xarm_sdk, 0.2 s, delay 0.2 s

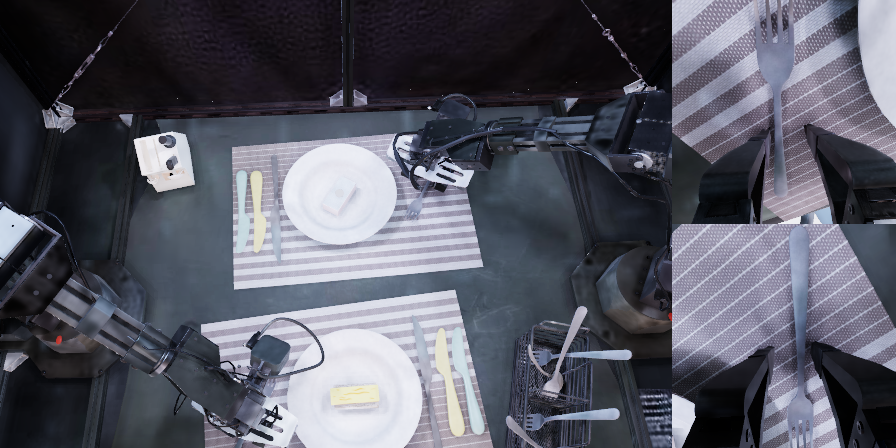R 247 -141 14, 22 -11 -97, -47 -88 -1, 28. L -186 176 14, -1 -1 -100, -41 -91 1, 26. Camera -275 29 933, 43 0 -90, -3 -100 -2
right.set_servo_cartesian([247.3, -140.9, 14.3, -179.4, -14.2, -28.4])
right.set_gripper_position(426)
left.set_servo_cartesian([-186.2, 175.6, 14.1, 179.5, 0.4, -24.2])
left.set_gripper_position(404)

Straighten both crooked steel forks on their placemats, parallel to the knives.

right.set_servo_cartesian([246.2, -143.8, 11.1, -180.0, -14.5, -28.3])
right.set_gripper_position(0)
left.set_servo_cartesian([-186.3, 178.7, 6.3, 180.0, 0.1, -24.4])
left.set_gripper_position(0)
